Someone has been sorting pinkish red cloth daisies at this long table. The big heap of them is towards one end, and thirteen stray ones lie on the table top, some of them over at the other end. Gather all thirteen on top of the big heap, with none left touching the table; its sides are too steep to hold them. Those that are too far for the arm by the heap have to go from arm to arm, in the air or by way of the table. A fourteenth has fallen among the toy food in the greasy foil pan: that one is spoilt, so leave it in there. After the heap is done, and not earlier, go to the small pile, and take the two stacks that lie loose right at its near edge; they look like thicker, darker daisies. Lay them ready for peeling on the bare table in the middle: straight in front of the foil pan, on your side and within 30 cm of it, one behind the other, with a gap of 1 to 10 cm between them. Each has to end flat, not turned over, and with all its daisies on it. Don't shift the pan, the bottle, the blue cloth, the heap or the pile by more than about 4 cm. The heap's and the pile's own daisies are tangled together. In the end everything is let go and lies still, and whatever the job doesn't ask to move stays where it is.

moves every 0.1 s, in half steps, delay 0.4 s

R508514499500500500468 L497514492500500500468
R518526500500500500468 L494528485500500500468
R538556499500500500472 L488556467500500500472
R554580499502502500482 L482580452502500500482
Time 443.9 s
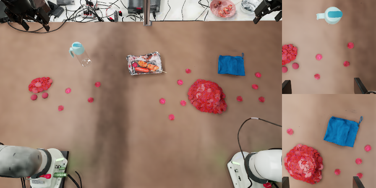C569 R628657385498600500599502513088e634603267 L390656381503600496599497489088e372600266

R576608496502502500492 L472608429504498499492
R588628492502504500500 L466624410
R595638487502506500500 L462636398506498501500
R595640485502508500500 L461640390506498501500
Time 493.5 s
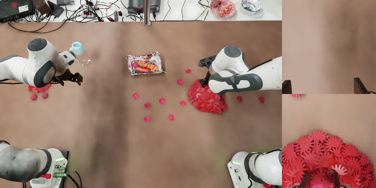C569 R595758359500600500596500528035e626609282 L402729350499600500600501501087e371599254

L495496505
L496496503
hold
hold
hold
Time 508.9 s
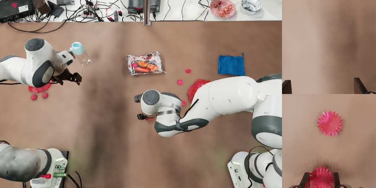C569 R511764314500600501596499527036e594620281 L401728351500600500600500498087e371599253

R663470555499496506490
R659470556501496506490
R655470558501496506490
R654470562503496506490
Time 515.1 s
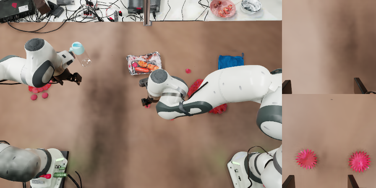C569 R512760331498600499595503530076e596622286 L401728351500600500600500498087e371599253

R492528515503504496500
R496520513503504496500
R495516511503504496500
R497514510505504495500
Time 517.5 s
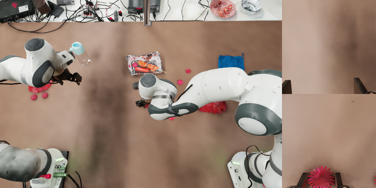C569 R506771332500600500596500528039e588632291 L401728351500600500600500498087e371599253

R565428505
R608426508
R640428506
R662440501496496503490
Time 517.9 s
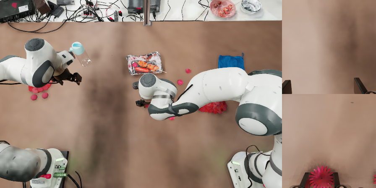C569 R506770333501600500596499528035e589630290 L401728351500600500600500498087e371599253

R667450498497496504490
R665460496497494506490
R661464497499494506490
R659466497501494508490
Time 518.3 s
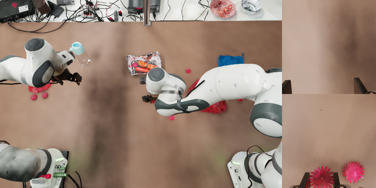C569 R518761337502600501597498526035e597623287 L401728351500600500600500498087e371599253

R655464498501494508490
R655464500501496508490
R654464502503496508490
R650474506505496507490
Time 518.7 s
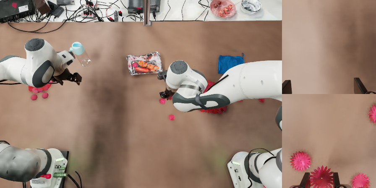C569 R543756340503600499597497526035e609614282 L401728351500600500600500498087e371599253

R648482509505494505490
R628500505505494505490
R603516504505494505490
R567526501505496507490
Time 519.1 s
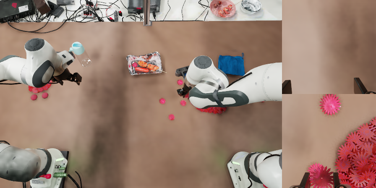C569 R569752342503600497597498526035e619607275 L401728351500600500600500498087e371599253

R538532499505496507490
R516526500505494505490
R504524501505494505490
R501516506503494506490
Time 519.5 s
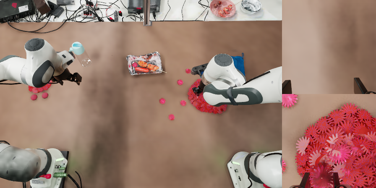C569 R585753343503600498597498526035e623605271 L401728351500600500600500498087e371599253

R501512508505494505490
R501508508504494503490
R501506510504494503490
R501506508504494503490
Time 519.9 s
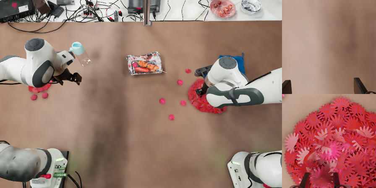C569 R588757342502600498597499526035e624605272 L401728351500600500600500498087e371599253

R501506508504496503490
R503506506503496504490
R504506503
R502502502
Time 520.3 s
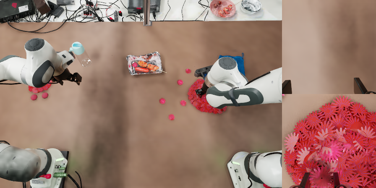C569 R588757342502600498597499526035e624605273 L401728351500600500600500498087e371599253

hold
R496498499
R494498499
R496498499
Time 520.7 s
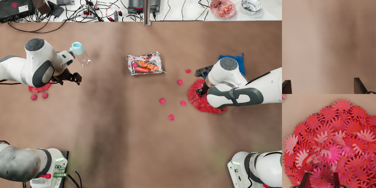C569 R589758343501600500596500528035e624606274 L401728351500600500600500498087e371599253

R496498499
hold
hold
hold
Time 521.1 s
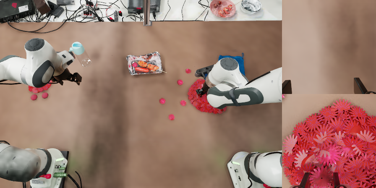C569 R589758343500600500596500528035e624606274 L401728351500600500600500498087e371599253

R500498500500500500519
R500496500500500500519
R506484501500500500519
R512470500500500500511
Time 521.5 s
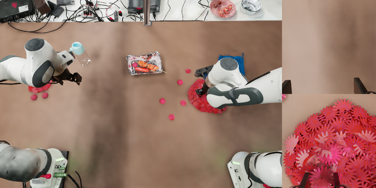C569 R588758343500600499596500528035e624606274 L401728351500600500600500498087e371599253

R546460500
R580452495500504498500
R621462488499508496522
R649474482499514496522
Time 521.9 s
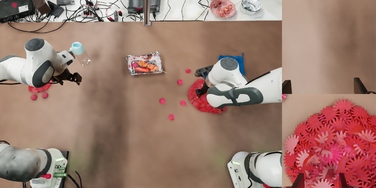C569 R588758343499600499596501528053e624606273 L401728351500600500600500498087e371599253

R661490479497518496519
R662502476498520498509
R657508479500522498500
R653510484500524500500
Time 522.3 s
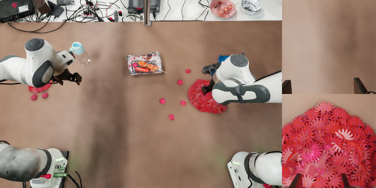C569 R599753345499600500597501525062e627604269 L401728351500600500600500498087e371599253

R651512486502526500500
R650512488502526500500
R650516490502524500500
R648518492502524500500
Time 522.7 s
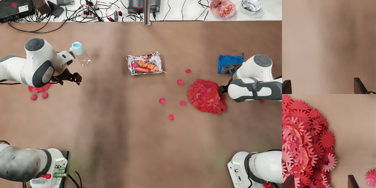C569 R627755343500600499599500513076e633603266 L401728351500600500600500498087e371599253

R647528495500522500500
R645536499500520498500
R630546505500514498500
R614554509498510498500
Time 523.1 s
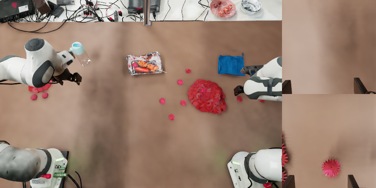C569 R647756342500600500600500501076e637603266 L401728351500600500600500498087e371599253

R584560511498506500500
R562562512
R540556513
R524548513
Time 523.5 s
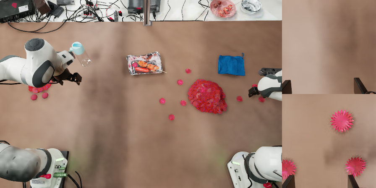C569 R668759339500600501600500490076e643604270 L401728351500600500600500498087e371599253

R514534512
R508526513
R506516513
R506510511
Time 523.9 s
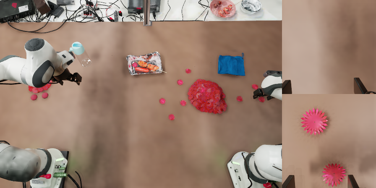C569 R677767339499600500599501488076e647608278 L401728351500600500600500498087e371599253

R506506511
R507506509
R507506509
R505506509
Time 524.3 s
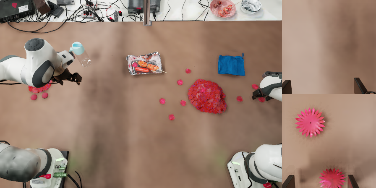C569 R678770339499600500599501488076e648610281 L401728351500600500600500498087e371599253

R505506507
R503506506
R502504502
hold
hold
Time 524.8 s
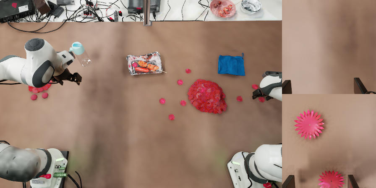C569 R678770340499600500599500488076e649610282 L401728351500600500600500498087e371599253

hold
hold
hold
hold
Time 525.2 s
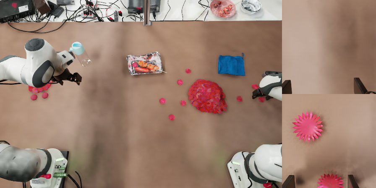C569 R678771341500600500599500488076e649611283 L401728351500600500600500498087e371599253

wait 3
R505496493
R514496486
R518496482
R517496480
R510496485
R502496488
R497496490
R495496491
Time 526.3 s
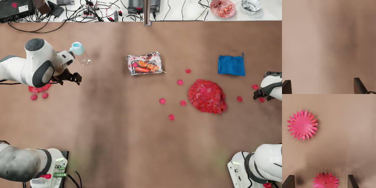C569 R681771340500600500599500488076e650611283 L401728351500600500600500498087e371599253

R495496491
R495496493
R497494494
R497494496
R498494498
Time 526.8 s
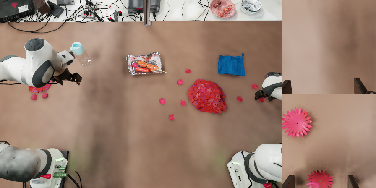C569 R682771339500600499599500488076e650611283 L401728351500600500600500498087e371599253

hold
hold
hold
hold
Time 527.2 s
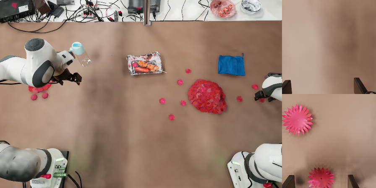C569 R681771338500600500599500488076e650611282 L401728351500600500600500498087e371599253

hold
R500504500500500498460
R500504500500500498460
R500504500500500498460
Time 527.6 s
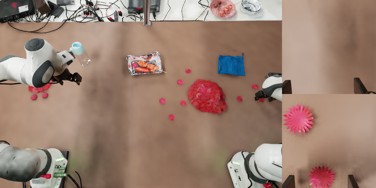C569 R681770338500600500599500488076e650610281 L401728351500600500600500498087e371599253

R502504500500500500460
R502502502500500500460
R504502501500500500460
R500488502500500500465
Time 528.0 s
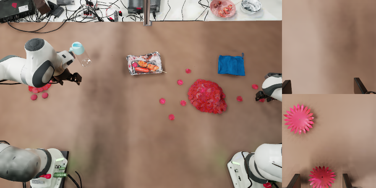C569 R681770338500600500599500489052e650610281 L401728351500600500600500498087e371599253

R494472501500500500465
R468450502500500500465
R438430502
R391424500
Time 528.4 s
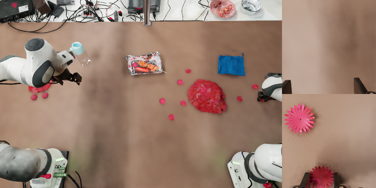C569 R681770338500600500599500489035e649610281 L401728351500600500600500498087e371599253

R358422497
R338434493
R329444490
R331452488
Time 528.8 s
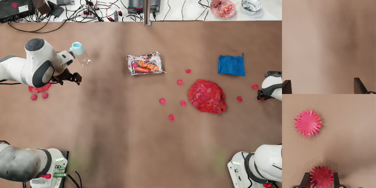C569 R677766340501600501599500490035e647608278 L401728351500600500600500498087e371599253

R335458490496504499490
R339460491496504499490
R342462495496504499490
R348472496496504499490
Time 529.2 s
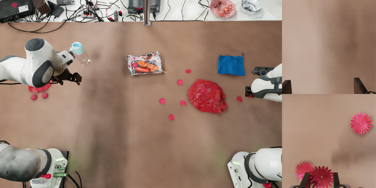C569 R654758342500600502600501490035e639603268 L401728351500600500600500498087e371599253

R354480497496506499490
R379498500496506499490
R400514503496506499490
R436528504494504499490
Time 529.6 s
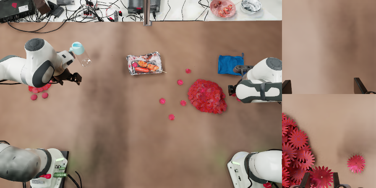C569 R625753342499600502600501491035e633602262 L401728351500600500600500498087e371599253

R461538507494504499490
R478538513496504499490
R486532514
R488522514
